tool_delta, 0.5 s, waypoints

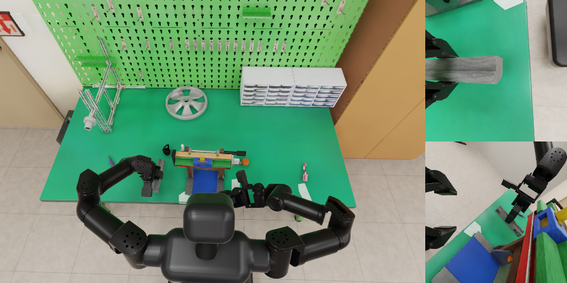R 18 1241 462, -87 46 16, 43 56 71, 53. L -319 1360 633, 5 97 24, -100 3 9, 37. Camera 1428, 0 84 54, 100 0 0

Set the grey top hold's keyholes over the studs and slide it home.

R500500500500500500501 L533514436525516450487
